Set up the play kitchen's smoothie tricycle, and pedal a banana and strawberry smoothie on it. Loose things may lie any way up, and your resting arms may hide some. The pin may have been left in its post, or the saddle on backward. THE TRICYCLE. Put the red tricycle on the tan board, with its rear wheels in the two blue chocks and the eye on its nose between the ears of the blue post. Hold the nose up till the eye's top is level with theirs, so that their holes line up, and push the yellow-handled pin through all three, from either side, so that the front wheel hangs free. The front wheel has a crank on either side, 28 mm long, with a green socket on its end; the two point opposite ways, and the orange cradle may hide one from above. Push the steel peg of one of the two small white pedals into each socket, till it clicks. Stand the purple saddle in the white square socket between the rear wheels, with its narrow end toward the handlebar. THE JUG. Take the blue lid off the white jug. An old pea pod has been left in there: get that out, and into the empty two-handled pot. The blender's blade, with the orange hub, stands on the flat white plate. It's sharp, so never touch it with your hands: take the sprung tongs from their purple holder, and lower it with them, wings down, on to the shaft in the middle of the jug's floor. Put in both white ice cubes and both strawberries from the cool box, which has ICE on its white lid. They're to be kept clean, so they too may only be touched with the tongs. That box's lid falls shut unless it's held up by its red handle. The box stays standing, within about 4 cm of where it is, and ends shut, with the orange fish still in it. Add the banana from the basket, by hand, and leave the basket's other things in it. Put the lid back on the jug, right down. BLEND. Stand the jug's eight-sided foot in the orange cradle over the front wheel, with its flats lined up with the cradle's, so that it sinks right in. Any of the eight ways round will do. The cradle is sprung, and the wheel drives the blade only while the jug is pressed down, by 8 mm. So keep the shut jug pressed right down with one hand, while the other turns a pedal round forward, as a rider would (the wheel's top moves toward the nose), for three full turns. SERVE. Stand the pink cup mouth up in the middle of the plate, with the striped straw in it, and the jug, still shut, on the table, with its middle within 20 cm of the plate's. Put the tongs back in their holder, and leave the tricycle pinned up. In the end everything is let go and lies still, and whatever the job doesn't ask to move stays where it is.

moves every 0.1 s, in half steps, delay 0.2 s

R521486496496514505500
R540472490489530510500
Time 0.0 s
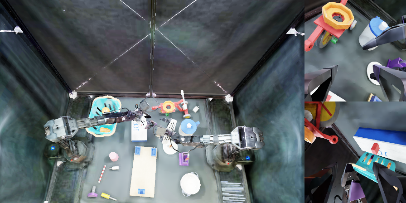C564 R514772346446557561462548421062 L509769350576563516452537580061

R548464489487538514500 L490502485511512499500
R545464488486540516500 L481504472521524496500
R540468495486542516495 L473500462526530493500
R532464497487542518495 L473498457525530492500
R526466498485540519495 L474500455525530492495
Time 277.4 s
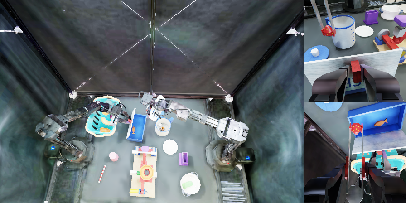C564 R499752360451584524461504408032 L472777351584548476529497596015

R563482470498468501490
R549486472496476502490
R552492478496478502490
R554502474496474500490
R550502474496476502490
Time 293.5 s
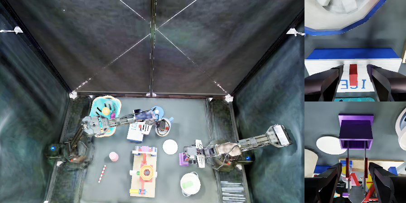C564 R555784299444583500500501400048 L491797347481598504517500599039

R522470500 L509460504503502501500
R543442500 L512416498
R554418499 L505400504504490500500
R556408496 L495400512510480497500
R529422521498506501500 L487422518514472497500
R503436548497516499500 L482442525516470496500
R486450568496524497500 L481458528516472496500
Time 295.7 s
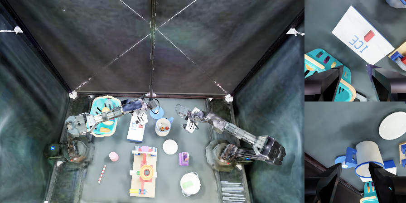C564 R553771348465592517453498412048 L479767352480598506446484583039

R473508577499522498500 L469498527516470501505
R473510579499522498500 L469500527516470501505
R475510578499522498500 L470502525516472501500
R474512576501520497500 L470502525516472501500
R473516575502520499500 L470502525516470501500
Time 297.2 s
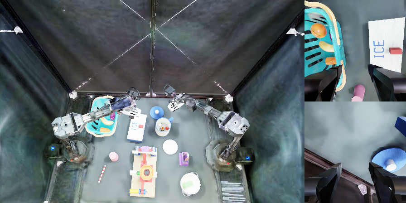C564 R542792385485597520424501435048 L464765357477597509405476522043

R495476503 L458508524521458501500
R493474504503500505500 L457510522520458503500
R494474505503500505500 L459512521518458504500
R493474504503500505500 L457514522518458504500
R494472505505502504500 L457516522518456504500
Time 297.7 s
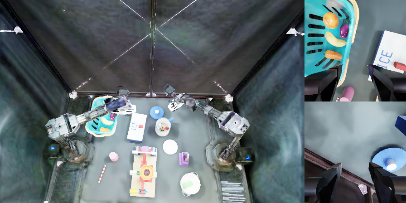C564 R542792385485597520423501436048 L456765358476597510403477488043

R494472505505502506500 L456518520518456504500
R494472505505500504500 L457520518518458504500
R497474506505500504500 L457520518518458504500
R495474503505500504500 L456524516518458504500
R496474505505502504500 L458526515518460504500
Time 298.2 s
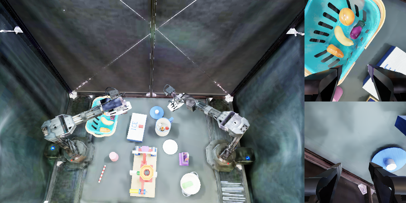C564 R542792385485597520423501436048 L449766359473596509413480454043

R495474503505502504500 L460530514518460504500
R495474503505502504500 L458534515518458504500
R495474503503500505500 L458536515518458504500
R495476503503500505500 L457540513516460505500
R495474503503500505500 L457546513516460505500
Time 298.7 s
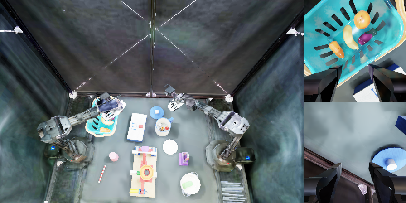C564 R542792385485597520423501436048 L442770359472596509433487427043

R496474505505502504500 L459548512516462505500
R496474505505502504500 L466540513512474505500
R493474504505500504500 L472536512510482506500
R494472505505500506500 L474534511508486507500
R495474503505500504500 L477534512508488507500
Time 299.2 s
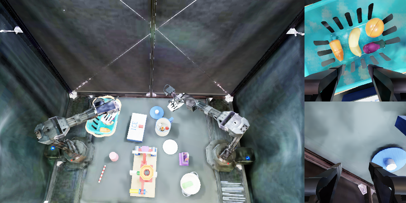C564 R542792385485597520423501436048 L437777358471595507456494410043

R496476505505502504500 L477532512508490507500
R495474503505502504500 L480530513508492507500
R495476503503500505500 L480528513506492508500
R495474503503500505500 L477530512506492508500
R495474503503502505500 L479528511506494508500
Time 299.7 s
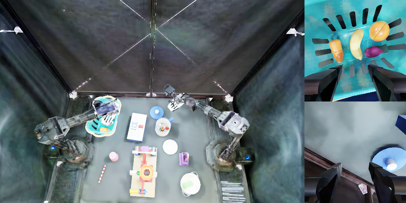C564 R542792385485597520423501436048 L435781358471595507465496406043

R495474503505502504500 L481522512505496509500
R496474505505500504500 L484518513504500507500
R497476504 L483516511504500507500
R495474503505500504500 L484516513504500507500
R496474505505502504500 L484516513502500508500
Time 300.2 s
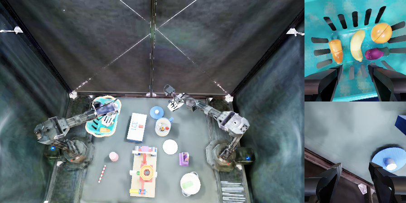C564 R542792385484597520423501436048 L434783358471595507469498405043

R496474505505502504500 L483514511502502508500
R495474503503500505500 L486514512504502507500
R495476503503500505500 L485516510505502509500
R495474503503502505500 L486514512505502509500
R496474505505502504500 L485512510504502507500
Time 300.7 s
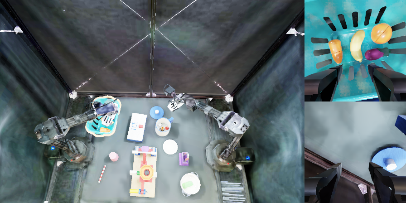C564 R542792385484597520423501436048 L434783358471595507470498405043

R496476505 L487512509504502507500
R496474505505502504500 L487514509502502508500
R496474505505502504500 L487514509502502508500
R495476503 L487514509502502508500
R495474503503500505500 L487514509504502507500
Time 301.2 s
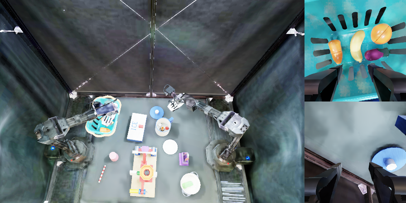C564 R542792385485597520423501436048 L434783358471595507470498405043

R495474503503500505500 L488514511504502507500
R495474503505500504500 L477540512503502510506
R493474504505500504500 L467566515503502514506
R496474505505502504500 L464574517503502514506
R495474503505502504500 L462568518502502512500
R496476505505502504500 L463566515502502508500
R492474502503500505500 L461566516502502508500
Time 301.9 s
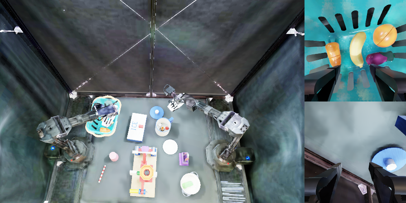C564 R542792385485597520424501436048 L432790359469595507469497405050

R495474503503500505500 L462566513502502508500
R494474505505500504500 L463560510502502508500
R496474505505500504500 L467550510502504508500
R493474504505500504500 L471544508502504508500
R496474505505502504500 L471538508502502508500
